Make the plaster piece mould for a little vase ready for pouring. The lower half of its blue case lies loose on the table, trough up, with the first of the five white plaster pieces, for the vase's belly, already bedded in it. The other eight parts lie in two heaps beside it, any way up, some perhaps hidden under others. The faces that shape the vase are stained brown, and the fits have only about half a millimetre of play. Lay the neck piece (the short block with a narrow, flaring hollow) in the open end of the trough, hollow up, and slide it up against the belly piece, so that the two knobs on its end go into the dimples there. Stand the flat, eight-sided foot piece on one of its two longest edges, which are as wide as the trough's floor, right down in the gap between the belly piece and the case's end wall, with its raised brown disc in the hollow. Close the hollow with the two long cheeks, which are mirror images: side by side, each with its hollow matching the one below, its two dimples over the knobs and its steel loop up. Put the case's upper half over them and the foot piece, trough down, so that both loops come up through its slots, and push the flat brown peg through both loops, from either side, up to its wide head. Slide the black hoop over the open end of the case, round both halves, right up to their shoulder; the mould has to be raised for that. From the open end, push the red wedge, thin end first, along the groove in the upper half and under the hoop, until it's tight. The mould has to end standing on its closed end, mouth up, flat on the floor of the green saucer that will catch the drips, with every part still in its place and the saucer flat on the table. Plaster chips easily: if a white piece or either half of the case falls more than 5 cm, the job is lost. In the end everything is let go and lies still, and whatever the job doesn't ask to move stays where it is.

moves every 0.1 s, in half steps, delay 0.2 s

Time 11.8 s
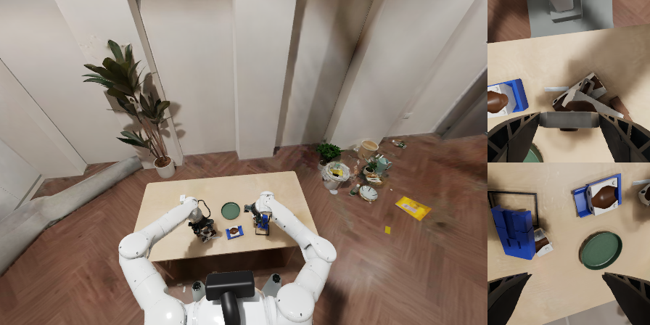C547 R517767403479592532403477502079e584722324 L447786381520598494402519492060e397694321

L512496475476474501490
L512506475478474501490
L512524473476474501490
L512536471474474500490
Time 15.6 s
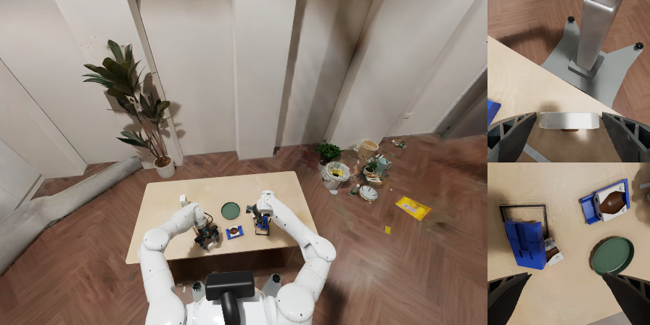C547 R523772400485596522403482514079e583720325 L454802365529587460420500441070e409703329

R561532486477524485500 L491462517503472514500
R553530485479524487500 L496478504503472514500
R541528484483520489500 L500486500501476512500
R533522486486516491500e499476510 L500492498501482510500
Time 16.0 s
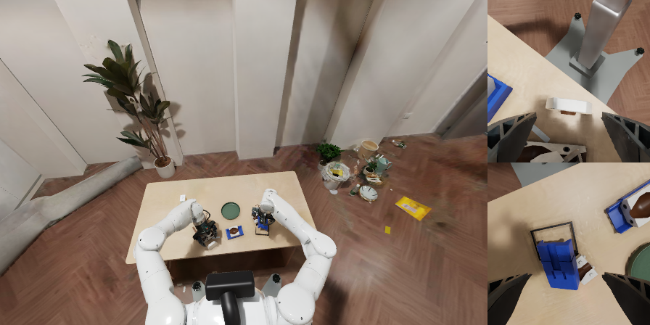C547 R535780395497600504406495535079e583715327 L452794369528590466432493427070e406698328

R516512493492508496500e503466510 L502494500502490504500
R512498505 L500494498502484508500
R506494504 L500494498501472512500
L504492496501468512500
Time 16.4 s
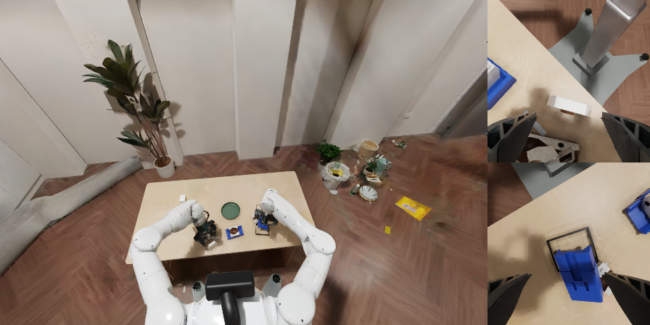C547 R537783393500600500408500539079e583713328 L452794369526592470441490420070e404695326

Re504470504 L502492494503468512500
Re504462506 L502492494503468512500
R508494504 L502490494503468512500
L502492496503466512500
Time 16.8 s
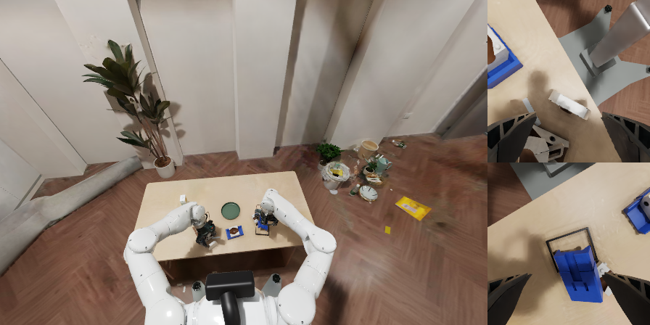C547 R538782393500600500408500539079e583710329 L452793368523595478467487407070e400692324

L502492496503466510500
R500504498e500464506 L504492496504468508500
Re500460508 L506490496504468508500
R506494504 L504490496506466508500
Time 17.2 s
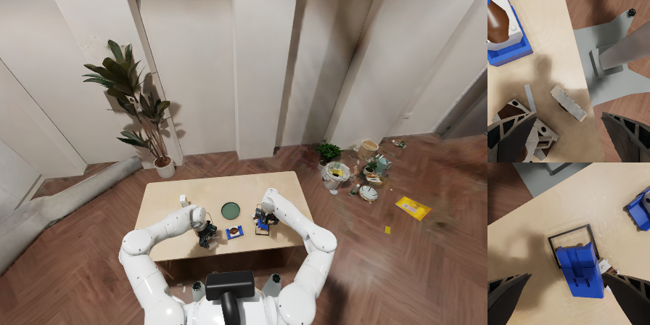C547 R537783393500600499408500539079e583707329 L452792367519597486493487401070e397691321

L504490496506466506500
L504492494506466506460
Re498472506 L506494494506466506460
Re498468506 L506494492504466504472
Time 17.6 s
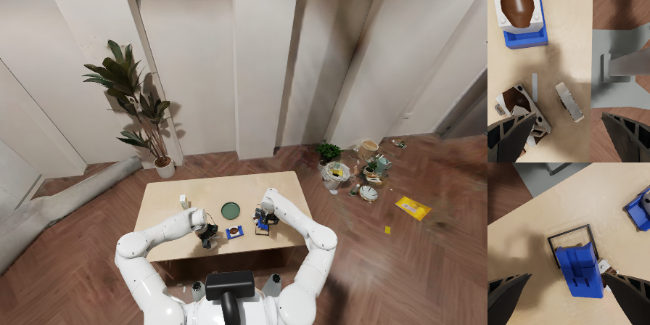C547 R538782393500600500408500539079e583704330 L452791367516598494516491402057e394691319

R504496504 L506494494504466502492
L506494494506466502500
L506494492506466502500e491500489
L509494490506466500500e498476498
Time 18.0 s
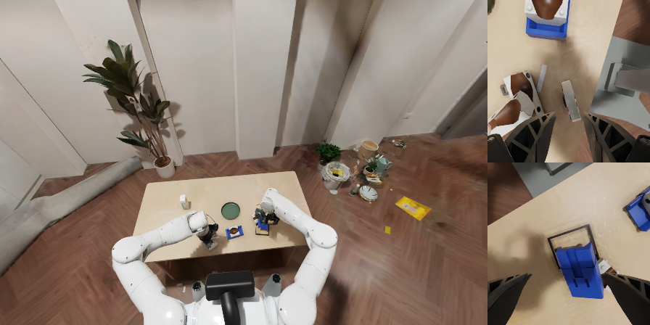C547 R538782393500600500408500539079e583701330 L452790367513599502542496409029e392694316

Re496476504 L498492498508466504500
Re496478504 L500494500506482502500
R504496502
hold
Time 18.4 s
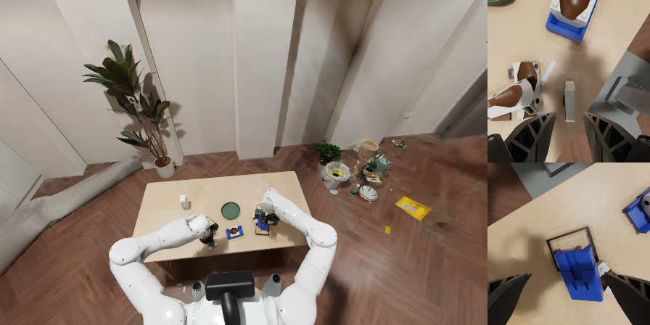C547 R538782393500600500408500539079e583699331 L453789365511599508560500420029e390693315

hold
hold
hold
hold
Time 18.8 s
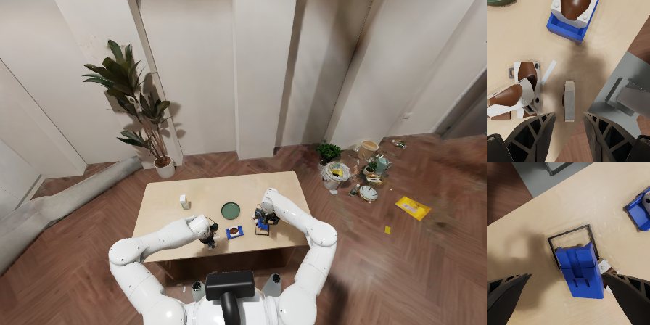C547 R538782393500600500408500540079e583698331 L453789365511599508560500420029e390694315

hold
hold
hold
L502518502
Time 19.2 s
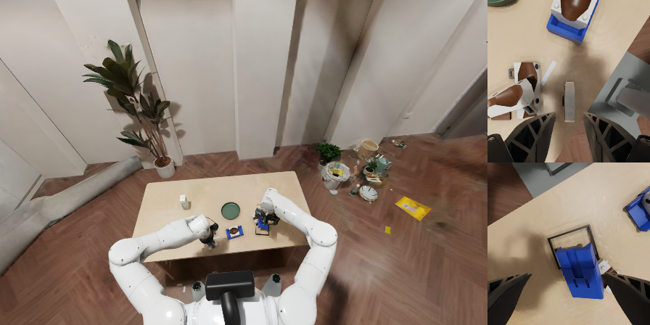C547 R538782393500600500408500540079e583698331 L454789366511599508560500420029e391694315

L504532504
L502536502
L498522500e515480515
L498518500e517472517
L494514506
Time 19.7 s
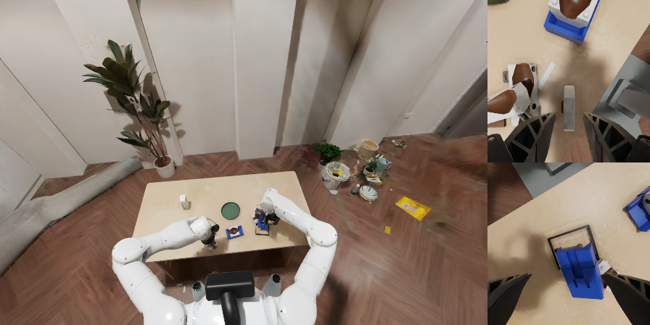C547 R538782393500600500408500540079e583698331 L455794365512599508560499420029e392695317

L498516504
L500516504
L498512502e519474515
L498512500e521468515
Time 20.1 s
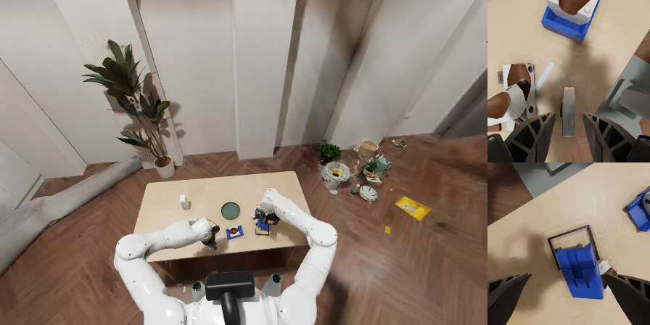C547 R538782393500600500408500540079e583698331 L455797366511599508560500420029e395692319

L494508506
L496510504
L498506502
L498504500e508490504
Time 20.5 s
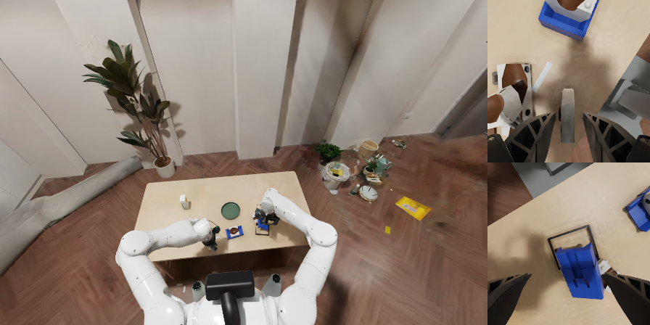C547 R538782393500600500408500540079e583698331 L455799366512599508560500420029e397689321

L498502502e508488504
L496500504
L496500502
hold
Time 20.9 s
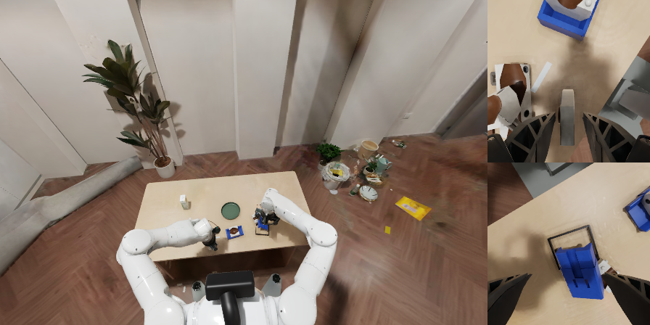C547 R538782393500600500408500540079e583698331 L455800366511599508560500420029e398689322

L498500502502498500472
L498500502502498500472
L500500498500500500485
L500500498500500500488
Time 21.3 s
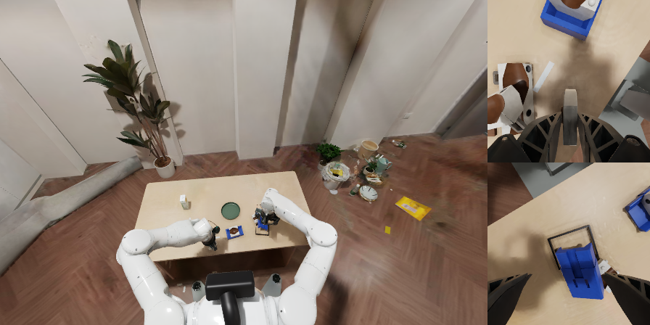C547 R538782393500600500408500540079e583698331 L454800367511599509560501420014e398689322

L500500500500500500488
L500500500500500500488
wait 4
L506486504500510502490
L510470507500520502490
L513474515502530504490
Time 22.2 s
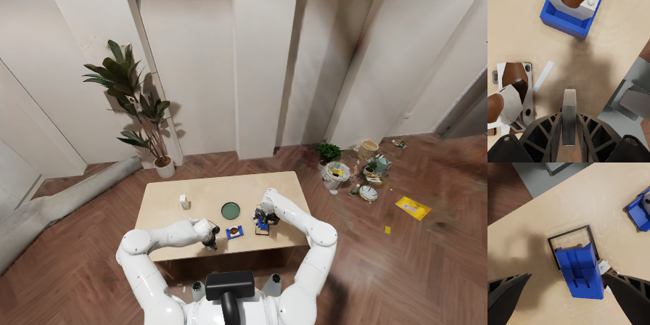C547 R538782393500600500408500540079e583698331 L455799366511599508558500419014e399687322

L513486517502536506490e541462522
L515492517500538504490e547464525
L511490521502538506490
L511492521502538504490
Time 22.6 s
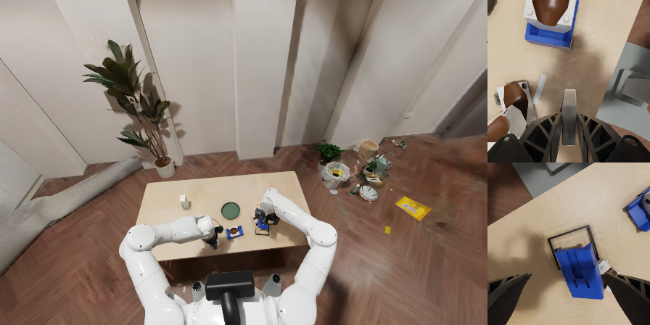C547 R538782393500600500408500540079e583698331 L459795368511599505536501407014e405682325

L515494517500538504490
L513494519500538504490
L515492519502538504490
L513492519502538504490
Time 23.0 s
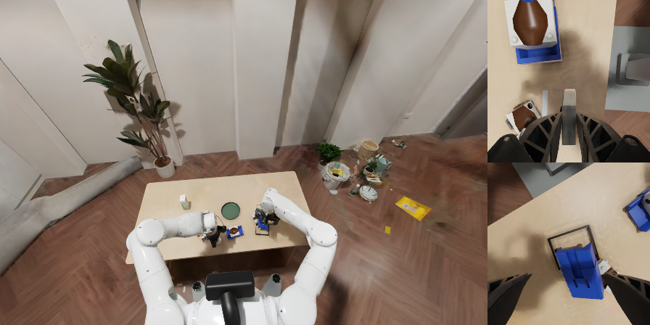C547 R538782393500600500408500540079e583698331 L462794372509600502505502400014e413677329

L515494517500538502490
L515494517500538502490
L515492517500538502490
L515492517500538502490e519506509
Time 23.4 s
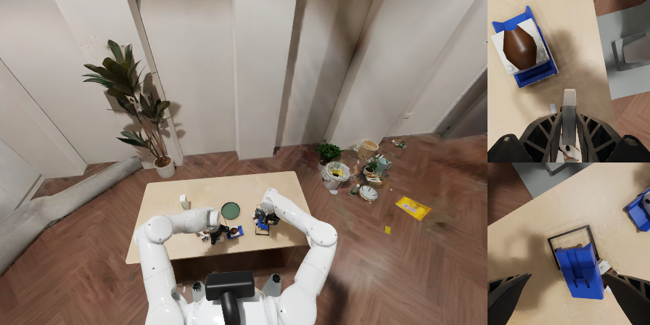C547 R538782393500600500408500540079e583698331 L465793374508600500480501402014e419676331

L515494519500538502490e517510509
L519496515498538500490
L519494515498538500490
L517494517500538500490
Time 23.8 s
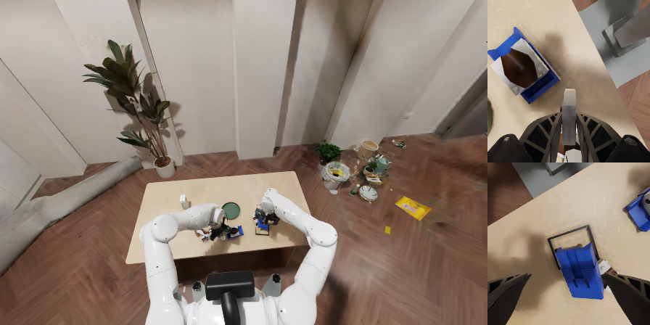C547 R538782393500600500408500540079e583698331 L468792377507600497453500412014e424676333

L517496517500538500490
L515496515498538500490
L515496515498538500490
L517496515498538500490
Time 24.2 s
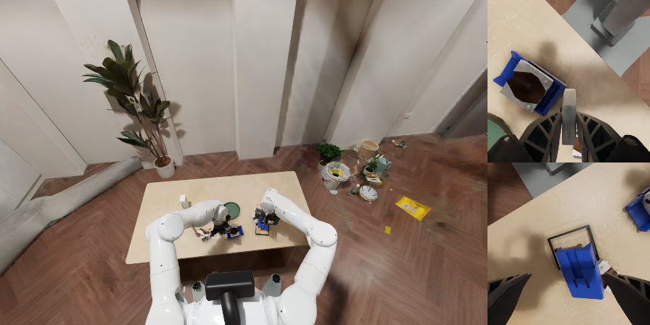C547 R538782393500600500408500540079e583698331 L472790380506600494430500429014e429677334

L517496515498538498490
L511498511500522498490e504516504
L510500509500518500490e502516504
L514498507498522498490
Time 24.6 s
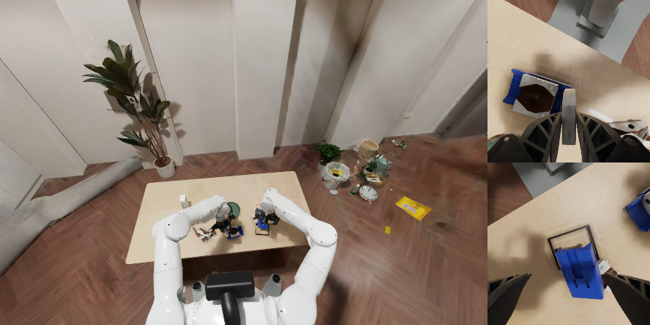C547 R538782393500600500408500540079e583698331 L474789383505600492415500448014e433679335

L516498509498524498490
L511498511498522498490
L512498509498524498490
L511498511498524498490
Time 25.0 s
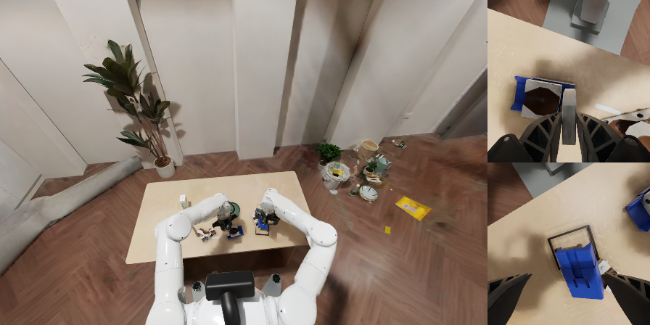C547 R538782393500600500408500540079e583698331 L477788384504599490407500463014e434682336

L510498507500514498490
L506500504
hold
hold
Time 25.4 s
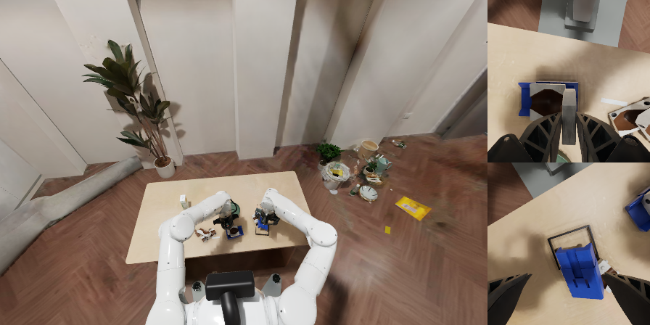C547 R538782393500600500408500540079e583698331 L478788386504599489404501473014e437683337

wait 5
L500508498500502502490
L498512496
L498514494
L498514496
L498516496
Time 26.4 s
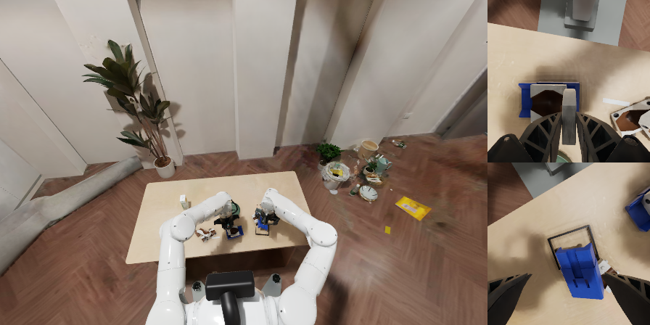C547 R538782393500600500408500540079e583698331 L478789386504599489404501474014e437684337

L498514498
L500514500
L502514502
L502512500
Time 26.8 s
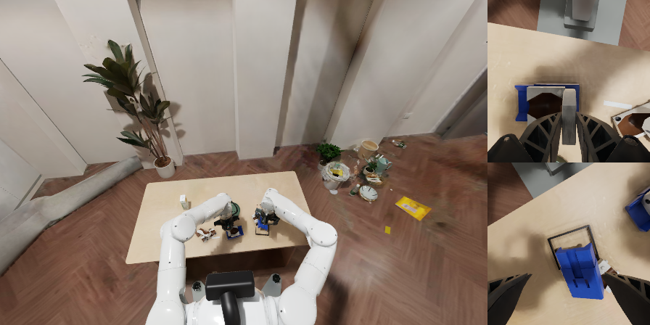C547 R538782393500600500408500540079e583698331 L479792385503599489404500474014e438686337

L500512500
L498514500
L498516498
L498516498
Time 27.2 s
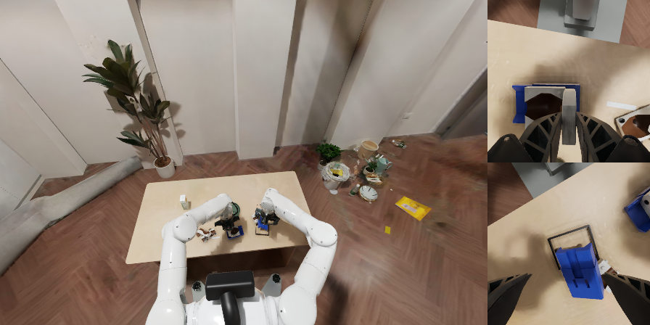C547 R538782393500600500408500540079e583698331 L479795385503599489404500474014e438687337

L498510500
L496512500
L496514500
L498510498
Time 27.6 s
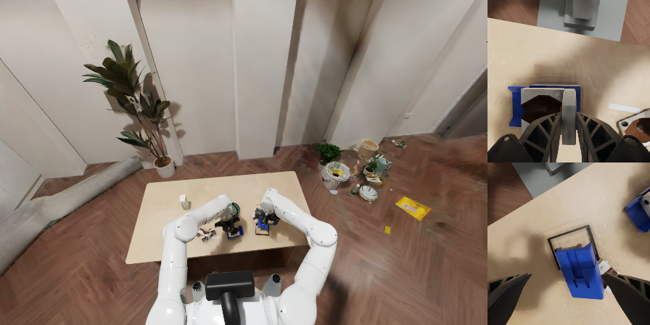C547 R538782393500600500408500540079e583698331 L479797386504599489404501474014e439689338

L498504498
hold
hold
R501512510503494510500 L498502500502500500514
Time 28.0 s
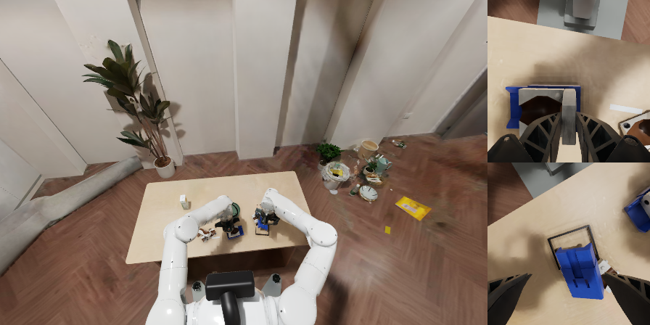C547 R537783394498600500408498538079e584699330 L479798385504599489404501474014e439689338

R503524520507488522500 L498502500502500500512
R513530525506488526500 L496484500500500500509
R513530523509488525500 L498466504
R511528521509490521500 L500458506
R509524515505494516500 L502462504
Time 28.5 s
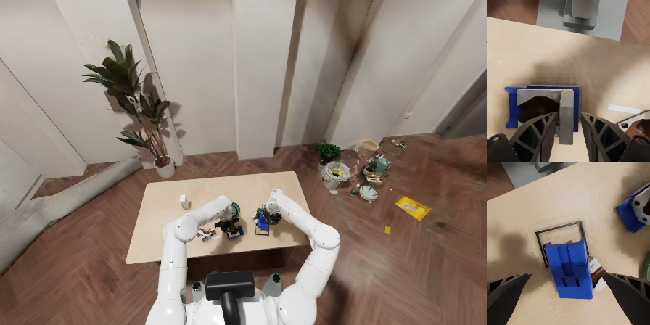C547 R537788399480598506406479528079e586702328 L478794386503599489404500474024e438687337

R507518510503496514500 L502468504
R506514508503496510500 L502476504
R508514508504496508500 L502486502
R505512510503494510500 L500494500
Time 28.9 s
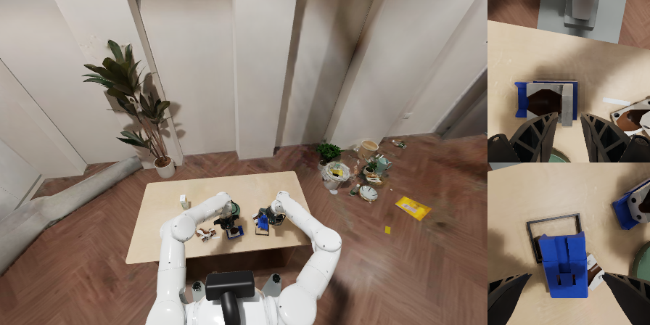C547 R538791401471596507407470524079e588704327 L478789386503599489404500474024e437684337

R505512510503496510500
R505514510505496510500
R506514508505496510500
R508510504
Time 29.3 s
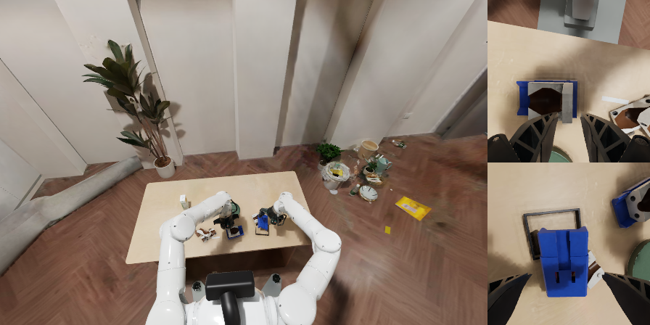C547 R538793403463592510409462518079e588707326 L478789386503599489404500474024e437683337

R506504500
R502500500e498492504
Re498492504
hold
